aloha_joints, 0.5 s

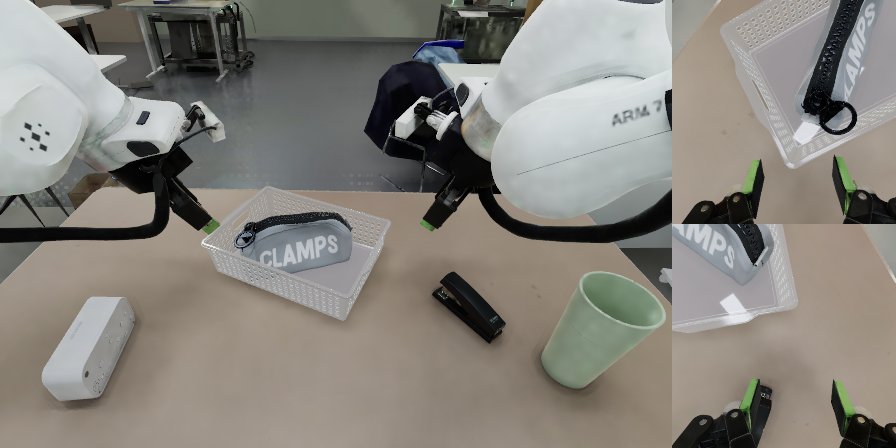R joints 21 -14 6 -144 -3 154 -24, 480 -161 151, 37 16 -91, 78 -58 22, 64. L joints -35 -18 17 -150 -10 157 42, 474 224 134, 32 -29 -90, -76 -65 -6, 61. Camera 20 10 484, 78 -1 -62, 0 -100 2
[-0.611, -0.320, 0.288, -2.624, -0.178, 2.734, 0.735, 0.73, 0.370, -0.240, 0.109, -2.516, -0.050, 2.696, -0.410, 0.77]

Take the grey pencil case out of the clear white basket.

[-0.751, -0.212, 0.491, -2.462, -0.368, 2.554, 1.181, 0.12, 0.418, -0.079, 0.156, -2.276, -0.096, 2.508, -0.523, 0.77]
